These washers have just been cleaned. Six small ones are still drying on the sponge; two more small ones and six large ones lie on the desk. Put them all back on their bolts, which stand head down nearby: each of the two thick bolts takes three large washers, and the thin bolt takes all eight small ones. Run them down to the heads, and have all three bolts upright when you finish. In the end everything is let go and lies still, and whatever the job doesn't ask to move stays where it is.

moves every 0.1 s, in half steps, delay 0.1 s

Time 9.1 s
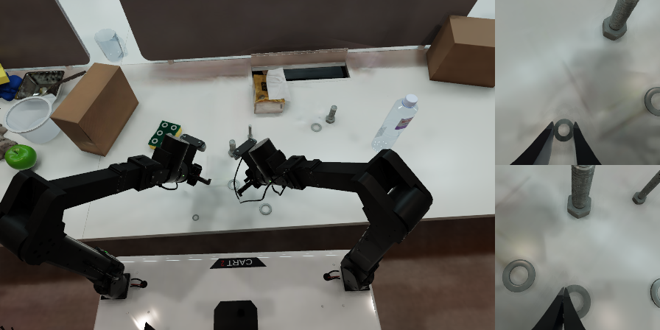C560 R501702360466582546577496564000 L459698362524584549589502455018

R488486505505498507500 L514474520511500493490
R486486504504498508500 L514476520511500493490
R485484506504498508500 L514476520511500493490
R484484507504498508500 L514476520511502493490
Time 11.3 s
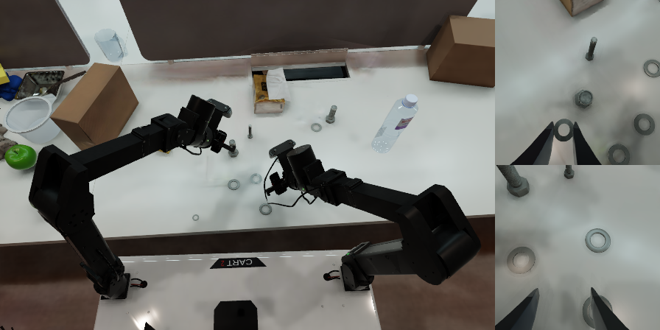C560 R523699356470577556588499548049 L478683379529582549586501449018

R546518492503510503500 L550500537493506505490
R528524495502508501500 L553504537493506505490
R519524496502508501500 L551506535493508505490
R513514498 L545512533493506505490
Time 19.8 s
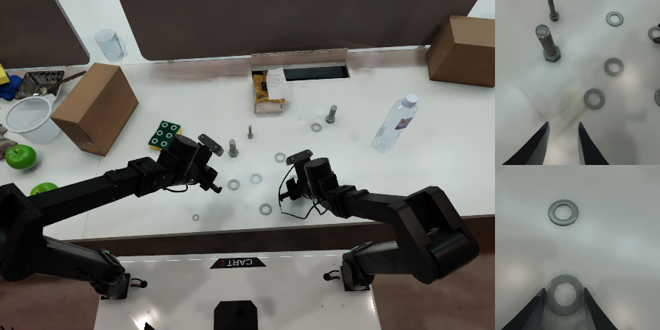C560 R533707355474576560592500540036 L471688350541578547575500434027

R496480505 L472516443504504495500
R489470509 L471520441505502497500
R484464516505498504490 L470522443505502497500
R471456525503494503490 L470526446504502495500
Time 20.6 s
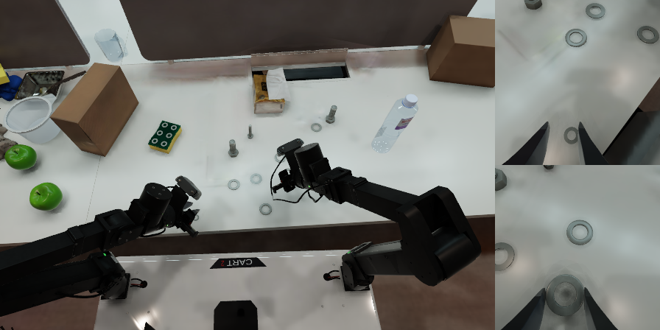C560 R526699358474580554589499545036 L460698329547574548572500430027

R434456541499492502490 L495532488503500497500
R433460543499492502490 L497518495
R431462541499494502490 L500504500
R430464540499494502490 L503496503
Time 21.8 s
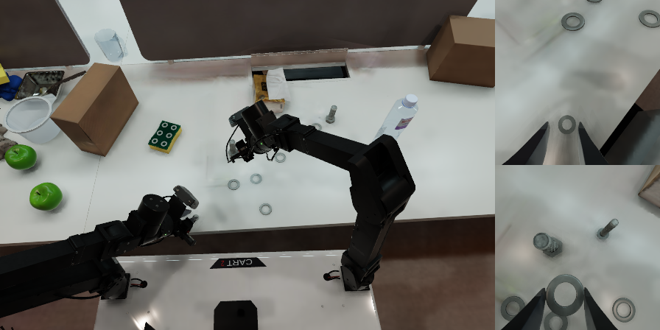C560 R497689374472586542582499558036 L459703326548573549572500430027

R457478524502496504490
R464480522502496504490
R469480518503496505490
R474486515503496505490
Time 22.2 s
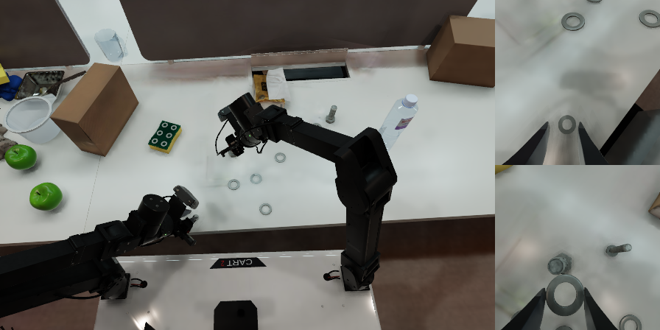C560 R490688378472588539580499560036 L459703326548573549572500430027

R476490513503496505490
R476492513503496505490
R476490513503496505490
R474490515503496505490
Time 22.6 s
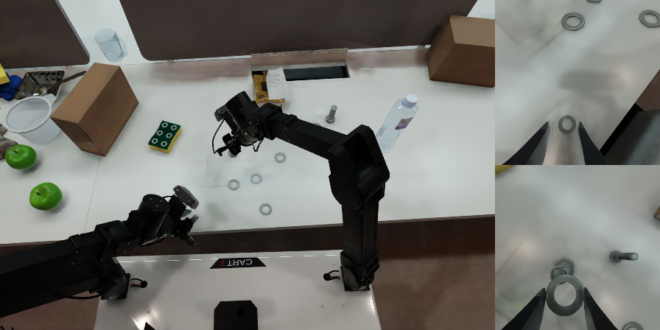C560 R489689379472588538579498561036 L459703326548573549572500430027

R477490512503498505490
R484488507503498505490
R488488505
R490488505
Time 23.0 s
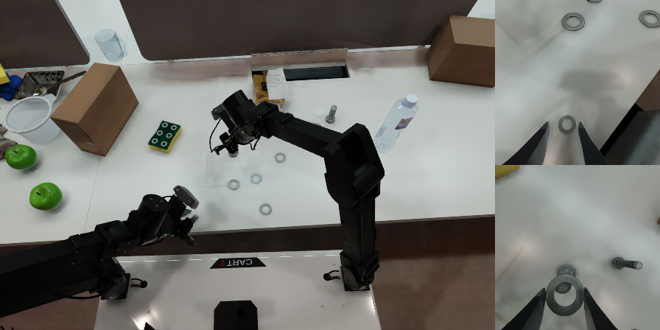C560 R487689380472588538578498562036 L459703326548573549572500430027

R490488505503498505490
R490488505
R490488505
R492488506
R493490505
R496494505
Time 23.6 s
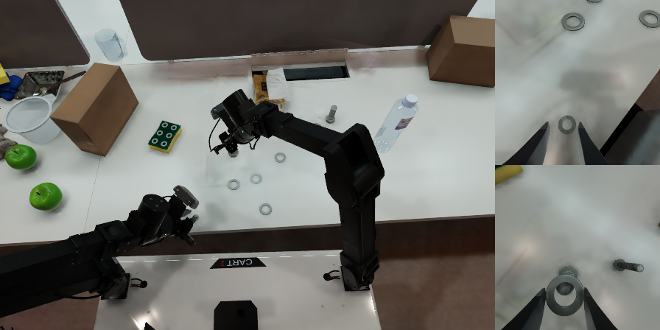C560 R486689380470588538578499563036 L459703326548573549572500430027

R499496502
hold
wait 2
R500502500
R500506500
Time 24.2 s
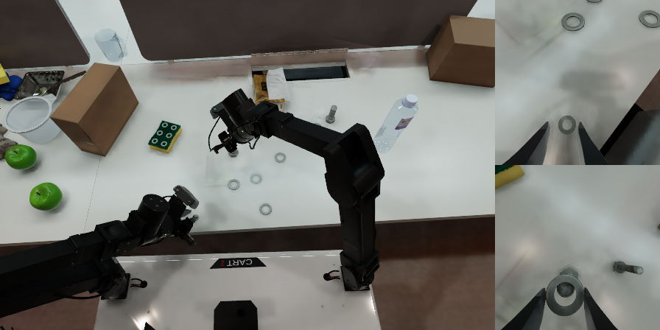C560 R485688380470587539578499563036 L459703326548573549572500430027

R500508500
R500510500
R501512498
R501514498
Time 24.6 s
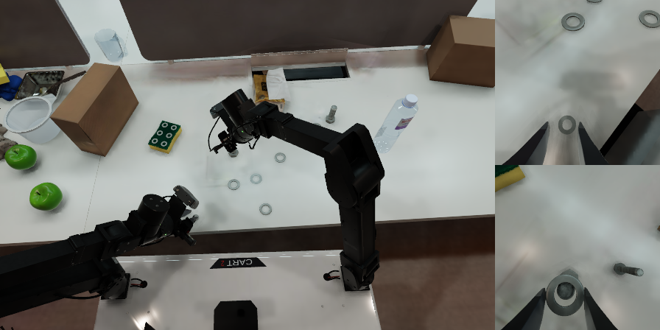C560 R485688381469586540578499563036 L459703326548573549572500430027

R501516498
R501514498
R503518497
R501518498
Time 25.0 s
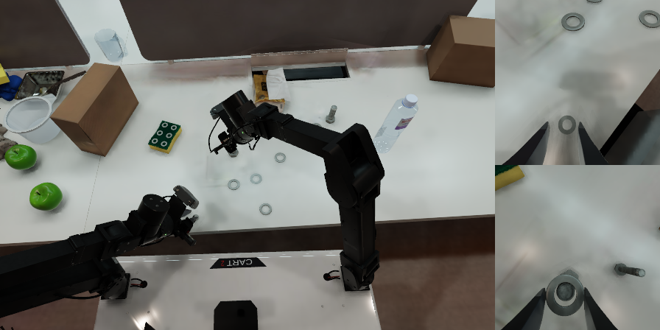C560 R485689381469586540578499563036 L459703326548573549572500430027

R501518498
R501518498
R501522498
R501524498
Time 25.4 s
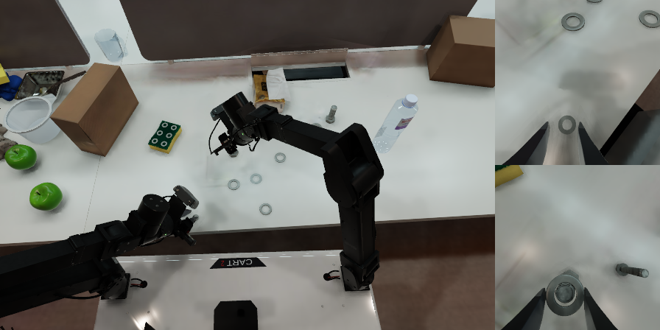C560 R485691381469586540578499563036 L459703326548573549572500430027

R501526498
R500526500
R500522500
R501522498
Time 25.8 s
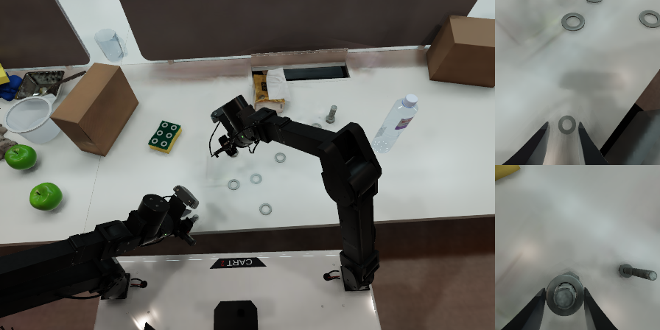C560 R485694381469586540578499563036 L459703326548573549572500430027

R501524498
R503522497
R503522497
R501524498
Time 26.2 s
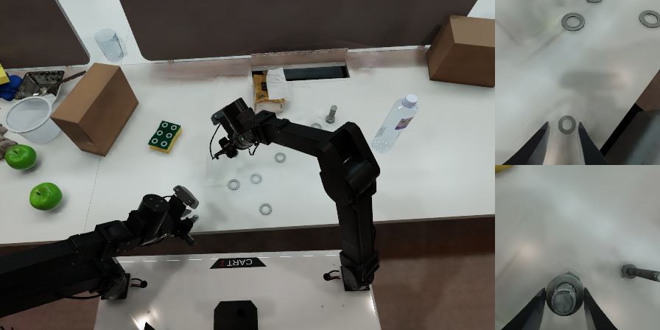C560 R485696381469586540578499563036 L459703326548573549572500430027

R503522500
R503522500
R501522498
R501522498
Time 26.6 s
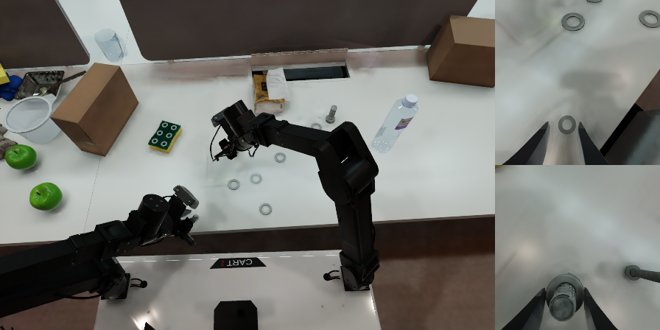C560 R485698381469586540578499563036 L459703326548573549572500430027

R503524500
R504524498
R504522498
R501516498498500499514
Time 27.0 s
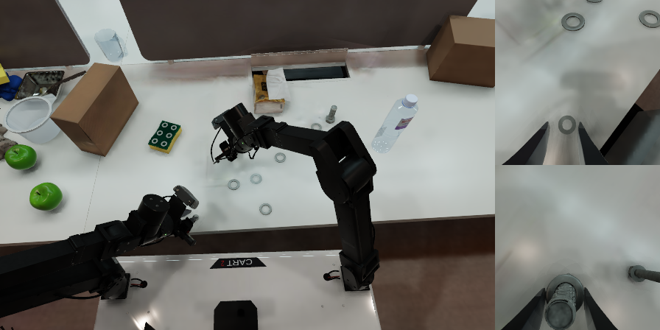C560 R485701381469586540578499563036 L459703326548573549572500430027

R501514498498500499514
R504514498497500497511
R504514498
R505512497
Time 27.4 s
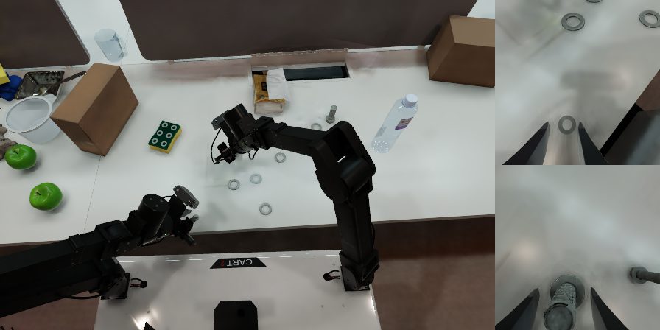C560 R485701381469586540578499563048 L459703326548573549572500430027

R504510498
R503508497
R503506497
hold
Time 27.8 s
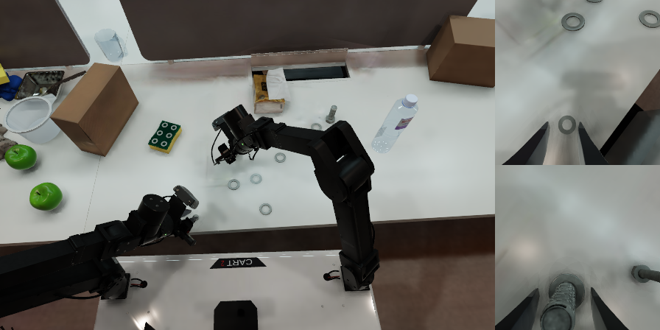C560 R485703381470587539578499563048 L459703326548573549572500430027

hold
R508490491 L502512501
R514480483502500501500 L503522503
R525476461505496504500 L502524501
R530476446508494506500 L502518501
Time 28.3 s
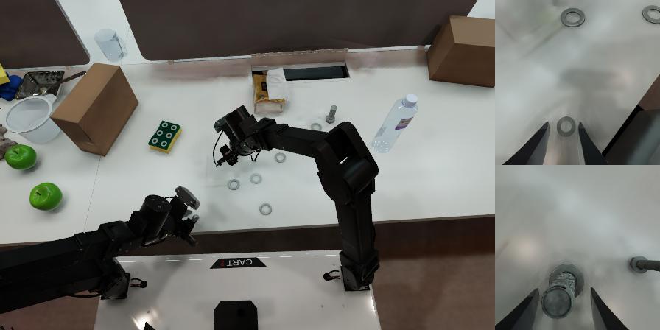C560 R488701377469587539578499563048 L459706327548573549572500430027

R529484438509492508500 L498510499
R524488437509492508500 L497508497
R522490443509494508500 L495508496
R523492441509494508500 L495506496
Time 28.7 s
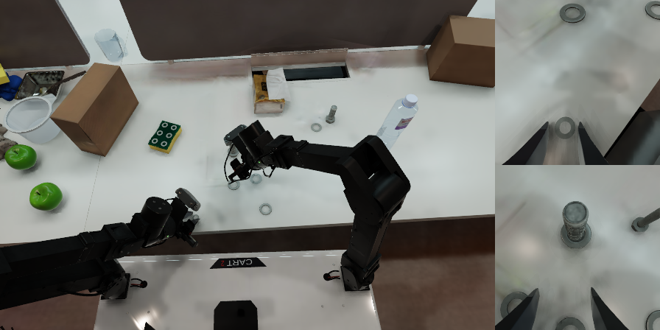C560 R494700365466585540575499566048 L459707327548572550572500430027

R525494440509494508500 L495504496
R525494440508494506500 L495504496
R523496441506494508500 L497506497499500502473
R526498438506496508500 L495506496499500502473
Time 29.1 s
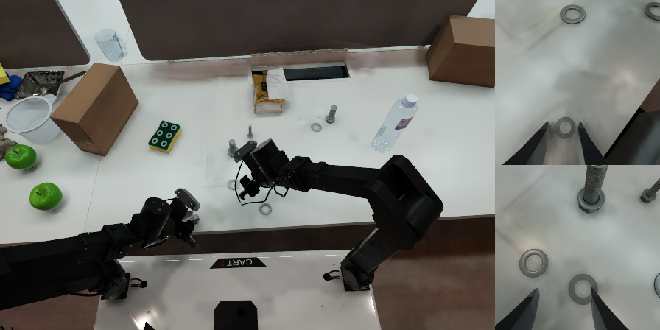C560 R501699351460582542572499570048 L459707327548572550572500431018

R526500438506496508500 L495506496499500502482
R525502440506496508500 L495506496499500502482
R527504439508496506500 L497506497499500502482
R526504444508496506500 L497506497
